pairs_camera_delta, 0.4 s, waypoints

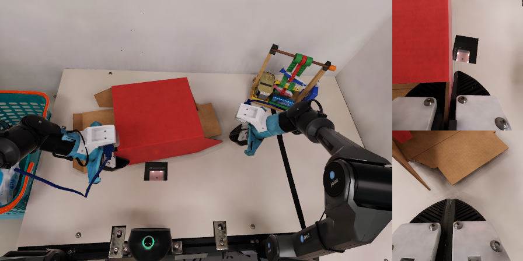R 124 18 772, -57 21 79, 35 -81 47, 0. L -206 81 669, 55 32 77, 18 86 -48, 4. Camera 711, 10 -47 -88

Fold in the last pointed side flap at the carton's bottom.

R: position x=-11 y=+53 z=-27 rotation rx=+0.1 ry=+0.9 rz=+1.9 | L: rotation rx=+0.0 ry=+0.0 rz=+0.0 grip=-4
